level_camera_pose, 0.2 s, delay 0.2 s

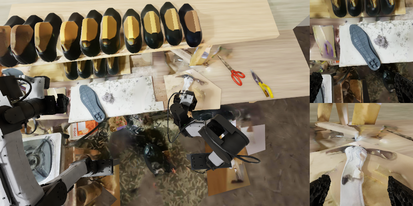R 177 815 306, 30 29 91, 95 -7 -29, 75. L -385 562 183, -3 87 49, 100 1 5, 94. Camera 878, 0 96 30, 100 0 0
R544704326530529591595493471075 L404641296497587549600501505094

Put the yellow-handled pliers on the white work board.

R555704319527553581596491474075
